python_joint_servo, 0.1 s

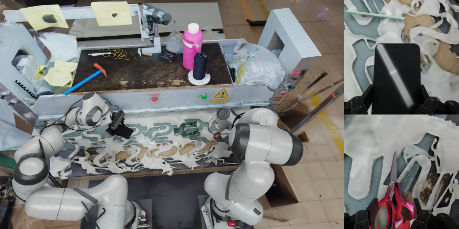R joints -43 7 24 -150 -62 161 100, 439 -389 124, 15 -31 -94, -88 -47 2, 60. L joints -94 -62 102 -123 52 115 98, 501 309 140, -12 -28 -95, -87 49 -4, 74. Camera -133 4 1296, 53 -3 -84, -7 -100 -1
right.servo_j([-0.744, 0.114, 0.424, -2.622, -1.075, 2.811, 1.745])
right.gripper.move(0.060)
left.servo_j([-1.640, -1.077, 1.787, -2.148, 0.900, 2.015, 1.703])
left.gripper.move(0.074)

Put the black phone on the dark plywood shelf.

right.servo_j([-0.741, 0.174, 0.400, -2.585, -1.167, 2.830, 1.810])
left.servo_j([-1.568, -1.016, 1.657, -2.195, 0.809, 1.969, 1.573])
left.gripper.move(0.034)
